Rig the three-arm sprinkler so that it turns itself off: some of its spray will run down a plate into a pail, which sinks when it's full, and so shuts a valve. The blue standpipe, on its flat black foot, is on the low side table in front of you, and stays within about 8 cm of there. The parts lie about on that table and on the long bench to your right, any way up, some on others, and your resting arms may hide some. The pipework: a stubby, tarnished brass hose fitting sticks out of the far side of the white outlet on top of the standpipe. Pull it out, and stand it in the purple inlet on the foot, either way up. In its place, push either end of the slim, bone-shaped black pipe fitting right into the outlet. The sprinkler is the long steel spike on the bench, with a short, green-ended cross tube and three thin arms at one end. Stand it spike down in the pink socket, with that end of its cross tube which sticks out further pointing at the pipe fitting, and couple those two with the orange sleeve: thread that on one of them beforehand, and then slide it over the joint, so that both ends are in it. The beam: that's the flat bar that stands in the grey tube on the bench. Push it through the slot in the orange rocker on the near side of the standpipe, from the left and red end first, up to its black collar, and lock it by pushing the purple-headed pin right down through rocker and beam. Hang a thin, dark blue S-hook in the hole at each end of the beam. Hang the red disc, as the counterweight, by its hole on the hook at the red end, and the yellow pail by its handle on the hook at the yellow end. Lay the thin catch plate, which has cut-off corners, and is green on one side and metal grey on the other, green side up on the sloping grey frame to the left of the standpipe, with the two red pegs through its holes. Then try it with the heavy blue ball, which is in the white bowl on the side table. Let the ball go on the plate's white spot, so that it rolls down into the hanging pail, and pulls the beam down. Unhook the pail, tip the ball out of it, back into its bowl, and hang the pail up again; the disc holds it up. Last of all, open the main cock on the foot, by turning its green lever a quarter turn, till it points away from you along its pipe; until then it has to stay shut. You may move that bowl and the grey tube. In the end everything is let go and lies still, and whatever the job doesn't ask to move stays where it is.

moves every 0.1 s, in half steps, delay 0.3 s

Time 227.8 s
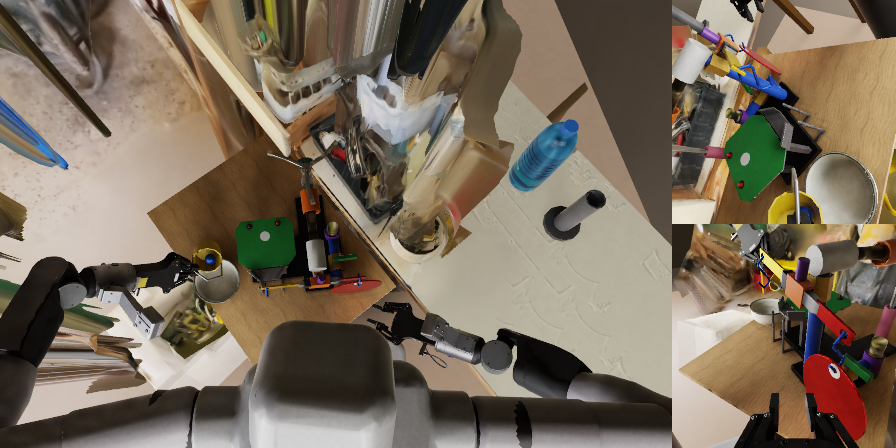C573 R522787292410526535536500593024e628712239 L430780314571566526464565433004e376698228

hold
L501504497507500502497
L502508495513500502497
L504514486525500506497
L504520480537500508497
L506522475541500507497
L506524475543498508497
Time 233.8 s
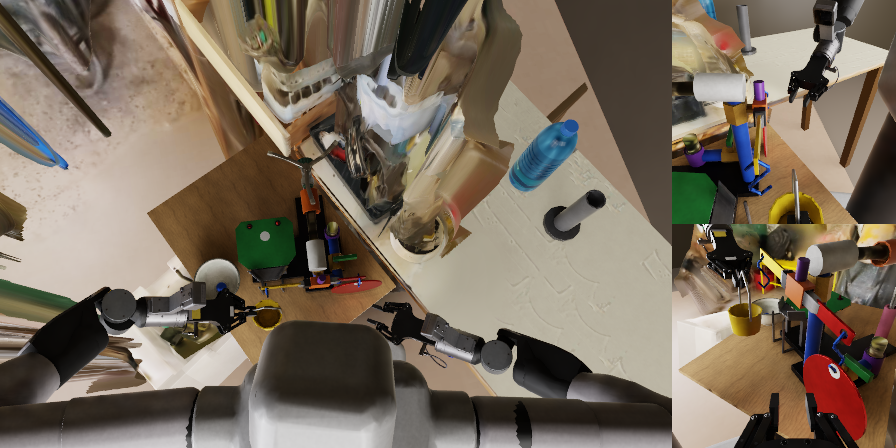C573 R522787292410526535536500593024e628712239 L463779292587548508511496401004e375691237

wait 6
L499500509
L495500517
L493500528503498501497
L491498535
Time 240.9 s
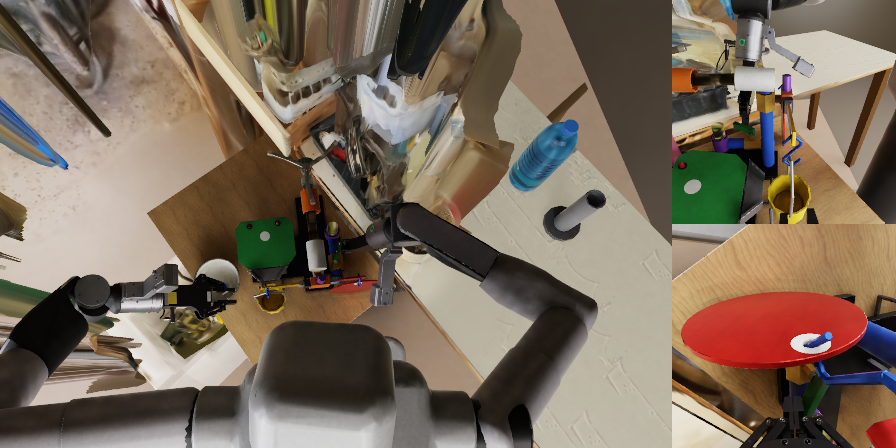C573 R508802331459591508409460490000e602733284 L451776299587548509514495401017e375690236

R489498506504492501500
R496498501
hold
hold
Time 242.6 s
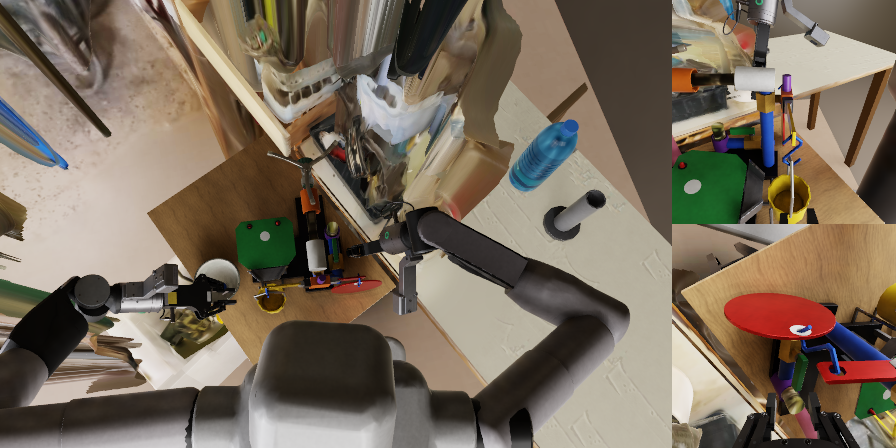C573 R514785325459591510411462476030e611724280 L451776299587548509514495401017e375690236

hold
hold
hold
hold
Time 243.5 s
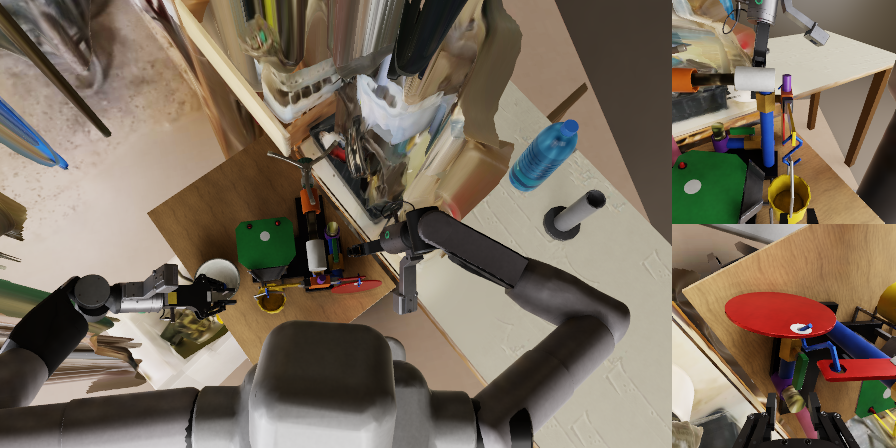C573 R514784325459591510411462476030e611724280 L451776299587548509514495401017e375690236

done
